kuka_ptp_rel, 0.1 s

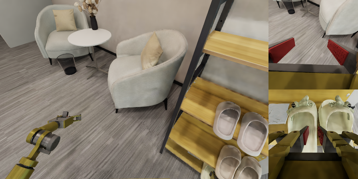R joints -91 83 -146 -1 -93 -38 10, 292 -619 162, 51 -42 -75, -63 -78 1, 25. L joints -80 -89 108 -110 18 55 -22, 566 408 541, 74 -1 -67, 0 -100 1, 83. Torso joints 25. Base. Camera 61 -1 1287, 71 -1 -70, -1 -100 0

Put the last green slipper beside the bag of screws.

R: PTP_REL {A1 -0.21, A2 0.31, A3 1.64, A4 -0.01, A5 -1.04, A6 -0.48, A7 -0.45}
R: GRIP(25.7)
L: PTP_REL {A1 0.02, A2 0.00, A3 -0.01, A4 0.08, A5 0.01, A6 -0.07, A7 0.00}
SET_torso({t1 1.3})
